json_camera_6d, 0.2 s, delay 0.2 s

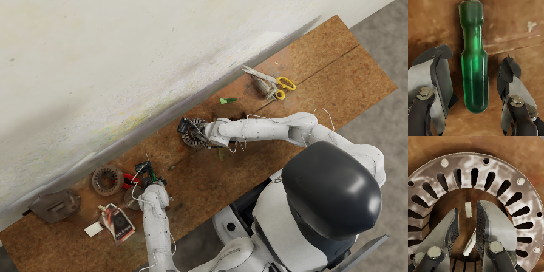R -48 -22 1457, -51 -3 86, 32 -93 16, 15. L -219 204 1429, -13 -16 98, 94 -35 7, 39. Camera 1456, 0 -16 -99
{"right": {"position": [-0.048, -0.022, 1.457], "rotation": [-0.800, -0.357, -0.483, 0.323, -0.934, 0.156], "gripper": 0.015}, "left": {"position": [-0.219, 0.204, 1.429], "rotation": [-0.329, -0.924, -0.195, 0.935, -0.347, 0.066], "gripper": 0.039}}

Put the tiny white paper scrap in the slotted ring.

{"right": {"position": [-0.046, -0.028, 1.430], "rotation": [-0.800, -0.359, -0.480, 0.325, -0.933, 0.156], "gripper": 0.016}, "left": {"position": [-0.215, 0.198, 1.398], "rotation": [-0.315, -0.930, -0.192, 0.942, -0.331, 0.060], "gripper": 0.041}}
